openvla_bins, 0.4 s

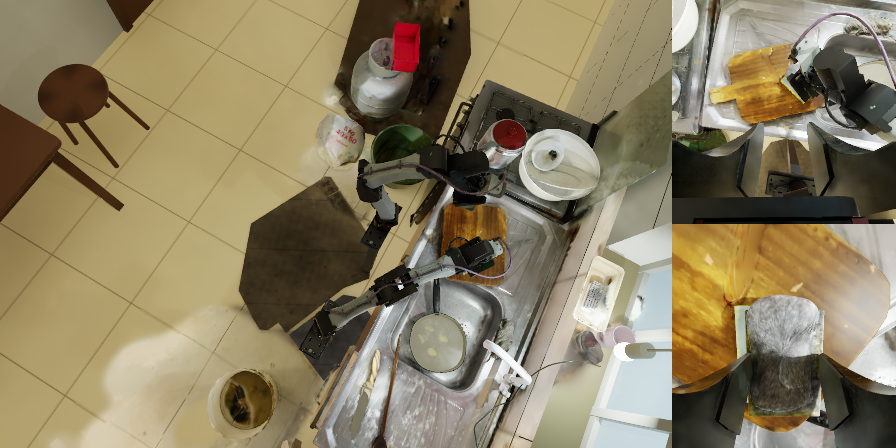R 515 132 1610, 60 -5 80, 43 86 -27, 64. L 425 -70 1317, 71 45 54, -34 89 -30, 44. Camera 1638, 0 -32 -95

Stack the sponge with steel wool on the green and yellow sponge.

128 128 128 128 128 128 66 128 128 128 128 128 128 127
